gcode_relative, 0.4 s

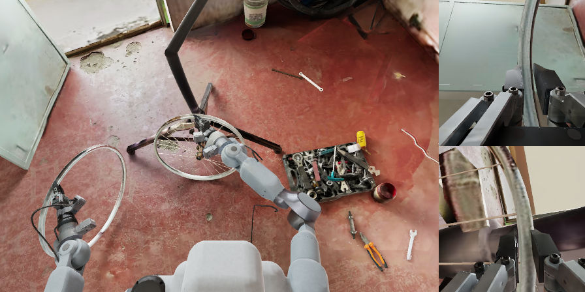R 742 172 436, 77 60 -21, 28 -3 96, 13. L 375 675 563, 87 49 -6, -3 -8 -100, 13. Camera 23 -30 1634, 43 6 -90, 2 -100 -6

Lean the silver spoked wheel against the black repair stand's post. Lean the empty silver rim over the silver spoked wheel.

T1 G91 G1 X-3.2 Y-2.3 Z-2.3 A0.1 B-0.1 C0.2 S38.5
T2 G91 G1 X0.0 Y0.0 Z0.0 A0.0 B0.0 C0.0 S0.0
